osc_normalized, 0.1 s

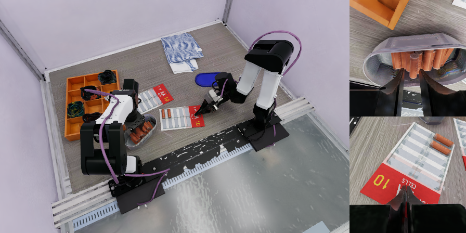R 165 -65 21, -7 96 -27, 96 14 25, 0. L 187 227 63, 22 9 -97, 36 -93 0, 23. Camera -265 248 873, 47 -21 -86, -42 -91 0

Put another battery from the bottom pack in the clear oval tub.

[0.000, 0.000, 0.000, 0.000, 0.000, 0.000, 1.00, 0.002, -0.001, 0.016, -0.007, -0.016, 0.000, 0.37]
